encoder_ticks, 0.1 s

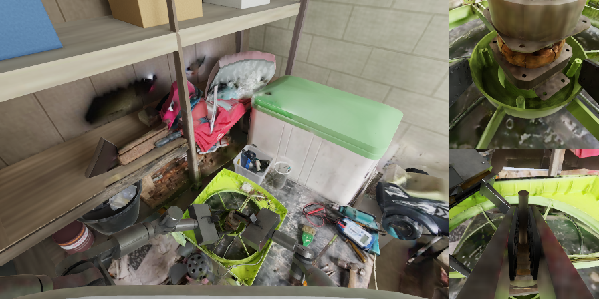R joints 118 -95 -86 -22 101 48 -134, 572 -56 163, 61 75 -24, 78 -63 2, 7. L joints -112 -101 132 -36 -78 20 95, 573 -5 96, 39 -72 -57, -92 -35 -18, 94. Torso joints 200. Base. Camera 58 2 1023, 74 0 -67, 0 -100 1
3390,963,1069,1802,3200,2595,526,7,772,903,3554,1635,1157,2277,3133,94,200,0,0,2048

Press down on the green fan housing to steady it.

3394,963,1072,1816,3206,2597,512,0,771,906,3563,1634,1164,2273,3124,94,200,0,0,2048
